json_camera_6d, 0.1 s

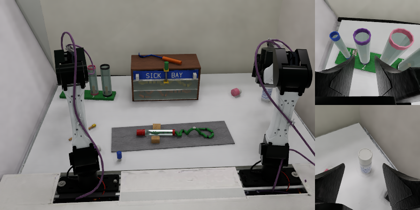R 487 -141 1400, 43 -32 84, 90 23 -37, 76. L -358 -131 1459, -15 -35 92, 99 -8 13, 38. Camera 822, 0 -84 -55
{"right": {"position": [0.487, -0.141, 1.400], "rotation": [0.080, -0.917, -0.390, 0.900, 0.235, -0.368], "gripper": 0.076}, "left": {"position": [-0.358, -0.131, 1.459], "rotation": [-0.024, -0.933, -0.359, 0.989, -0.075, 0.130], "gripper": 0.038}}

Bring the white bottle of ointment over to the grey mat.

{"right": {"position": [0.494, -0.136, 1.421], "rotation": [0.079, -0.915, -0.395, 0.900, 0.236, -0.367], "gripper": 0.068}, "left": {"position": [-0.358, -0.131, 1.460], "rotation": [-0.021, -0.932, -0.361, 0.989, -0.073, 0.132], "gripper": 0.038}}
